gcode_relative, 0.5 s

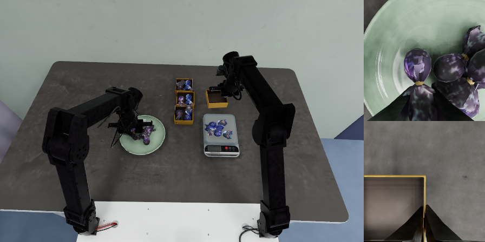R 517 -203 101, 27 3 -96, 8 -100 -1, 2. L 347 195 40, -1 0 -100, 5 -100 0, 20. Camera -105 -11 827, 55 0 -83, 1 -100 0

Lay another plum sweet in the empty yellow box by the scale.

T1 G91 G1 X-51.4 Y29.7 Z14.3 A-0.3 B0.2 C-1.0 S0.0
T2 G91 G1 X-0.1 Y0.0 Z15.0 A0.0 B0.0 C0.0 S2.2
